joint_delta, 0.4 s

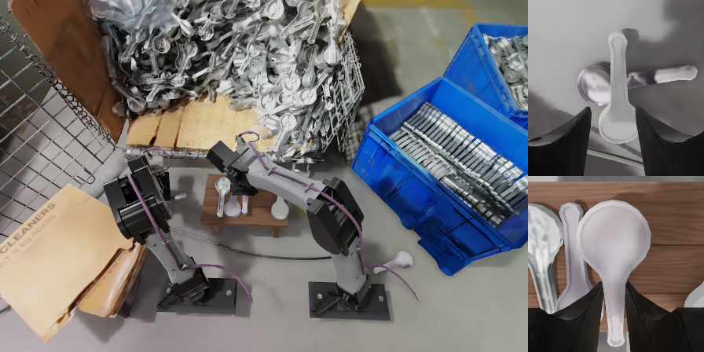R joints 52 115 96 -53 21 49, 295 100 203, 45 0 -89, 0 -100 0, 20. L joints 32 109 50 2 3 20, 328 427 76, 49 25 -84, 22 -96 -15, 43. Camera -126 28 1006, 51 2 -86, 3 -100 0

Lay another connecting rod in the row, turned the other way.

R495536495500499506480 L484576495571467497500
